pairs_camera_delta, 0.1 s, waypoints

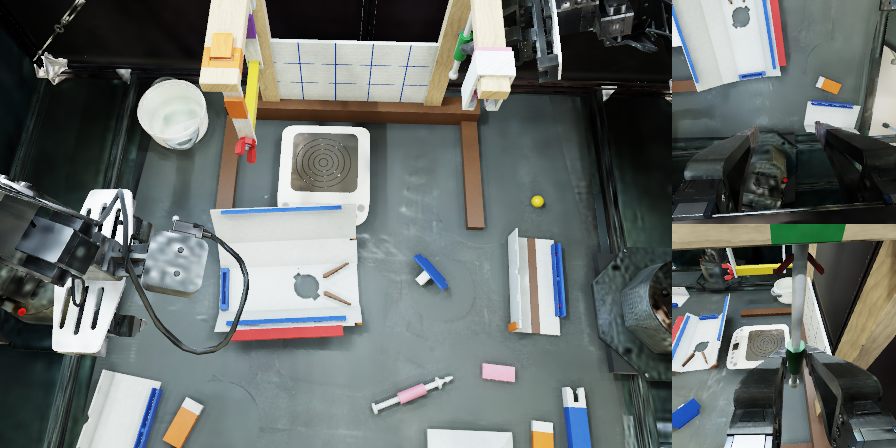R 176 -245 699, -95 8 30, 3 -93 35, 15. L -211 73 567, 15 37 92, -5 93 -37, 57. Camera 836, 0 -36 -93

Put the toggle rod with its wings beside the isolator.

R: position x=+0 y=-1 z=-3 rotation rx=+0.1 ry=-1.2 rz=+0.5 grip=-15 | L: position x=+0 y=+0 z=+0 rotation rx=-0.1 ry=+0.1 rz=+0.0 grip=+1
